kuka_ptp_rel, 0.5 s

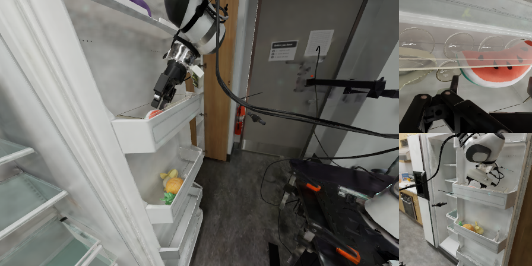R joints -2 22 -6 -97 47 125 -51, 721 19 398, 29 52 -80, -38 83 40, 83. Camera 412 369 521, 35 -82 -45, -92 -38 -3

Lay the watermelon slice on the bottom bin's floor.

PTP_REL {A1 1.68, A2 0.16, A3 -0.61, A4 -1.11, A5 -1.51, A6 0.86, A7 2.54}
GRIP(82.1)
